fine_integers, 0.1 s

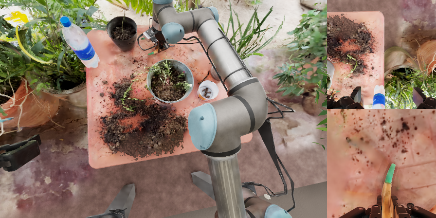R 839 -42 35, 0 0 -100, 86 52 0, 18. L 376 360 413, 45 1 -89, 3 100 2, 87. Camera 315 77 773, 24 -12 -96, -16 -98 8
83887,-4217,3516,-15458,-27345,-41,1766,37623,36011,41310,415,26765,210,8702

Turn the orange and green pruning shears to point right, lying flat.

83887,-4216,2945,-19387,-24684,-29,0,37622,36012,41312,415,26764,210,8701
